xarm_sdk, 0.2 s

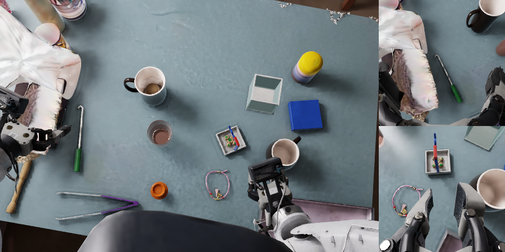R 328 -152 116, 70 40 -59, 49 -87 -1, 30. L 354 353 221, 78 -21 -59, -26 -97 1, 120. Camera 189 -6 1039, 23 4 -97, 17 -99 0
right.set_servo_cartesian([327.8, -151.8, 115.7, -179.0, -54.1, 28.3])
right.set_gripper_position(214)
left.set_servo_cartesian([353.8, 353.2, 221.0, 179.3, -54.0, -14.3])
left.set_gripper_position(850)

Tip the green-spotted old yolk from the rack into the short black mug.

right.set_servo_cartesian([348.8, -130.5, 120.7, -179.2, -55.6, 30.4])
right.set_gripper_position(213)
